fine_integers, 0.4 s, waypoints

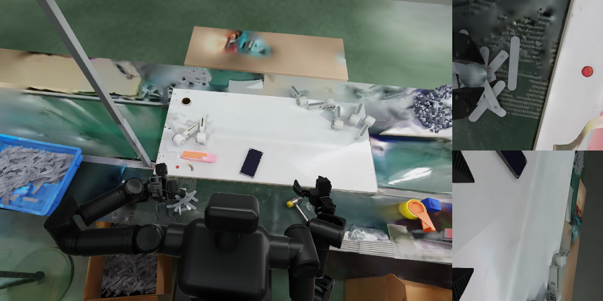R 382 -353 123, 81 18 -56, 25 -97 5, 108. L 261 259 29, 11 -15 -98, 22 -96 17, 33. Camera -113 2 1251, 47 3 -88, 9 -100 1
38249,-35289,12287,-26851,-3718,-14320,10780,26131,25910,2914,29567,3399,1415,3250

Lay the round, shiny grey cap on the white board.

38249,-35289,12287,-26851,-3718,-14320,10780,26452,25878,4737,29541,3408,1533,1990
